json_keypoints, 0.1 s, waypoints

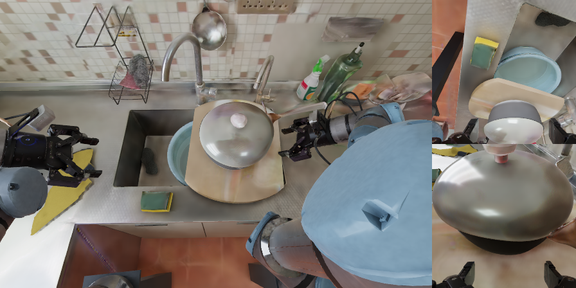R 418 -287 111, 24 63 -74, 93 -36 0, 86. L 340 245 261, 17 -68 -71, 97 24 0, 88. Camera 86 -21 748, 48 -6 -88, -9 -100 1
{"right": {"points": [389.2, -363.0, 199.8, 368.1, -268.4, 111.5, 467.0, -306.0, 111.0]}, "left": {"points": [319.6, 327.0, 346.1, 392.1, 257.9, 260.8, 287.6, 232.1, 260.9]}}

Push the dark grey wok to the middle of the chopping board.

{"right": {"points": [366.3, -409.7, 263.4, 346.2, -315.9, 174.1, 444.5, -353.6, 174.4]}, "left": {"points": [320.0, 327.1, 346.2, 392.1, 257.4, 261.0, 287.5, 232.1, 261.3]}}
